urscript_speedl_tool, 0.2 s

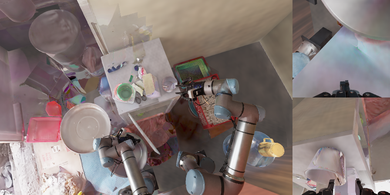R 190 985 318, -75 64 15, -8 15 -99, 38. L -52 1317 32, 86 51 8, -39 52 76, 1. Camera 1705, 0 96 26, 100 0 0

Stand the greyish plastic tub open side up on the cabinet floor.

speedl(in_tool([0.001, -0.001, 0.060, 0.00, 0.00, 0.00]), a=5) # right
rq_move(145) # right
speedl(in_tool([0.000, 0.000, 0.000, 0.00, 0.00, 0.00]), a=5) # left
rq_move(253) # left
